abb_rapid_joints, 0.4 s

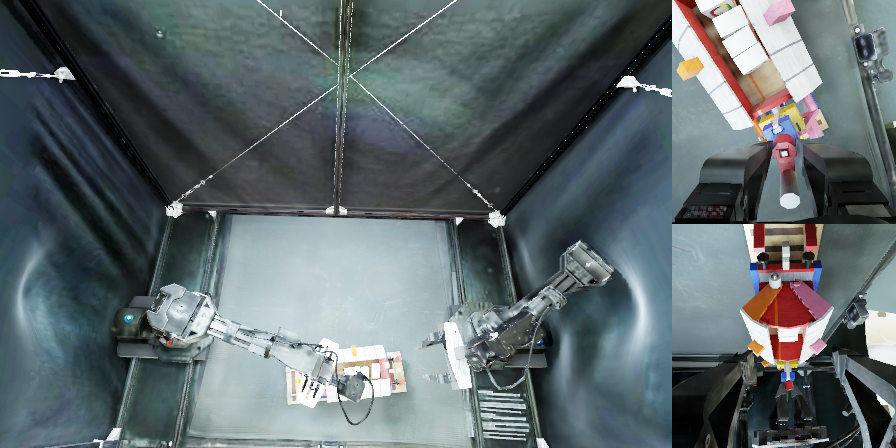R joints 38 -42 47 -20 56 -141, -106 -231 219, -8 55 -83, -99 -12 1, 61. L joints -18 19 -18 0 87 3, -141 40 198, -1 -1 -100, -93 37 0, 19. Camera -229 15 1235, 45 -1 -89, 2 -100 2
T_ROB_R: MoveAbsJ [37.9,-41.8,47.0,-19.8,55.9,-141.3], vmax, fine, tool0;
T_ROB_R: g_MoveTo 61.1;
T_ROB_L: MoveAbsJ [-18.1,18.9,-18.4,-0.5,87.0,2.7], vmax, fine, tool0;
T_ROB_L: g_MoveTo 19.2;

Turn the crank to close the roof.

T_ROB_R: g_MoveTo 61.8;
T_ROB_L: MoveAbsJ [-19.0,18.6,-17.7,0.2,86.8,42.9], vmax, fine, tool0;
T_ROB_L: g_MoveTo 0.0;
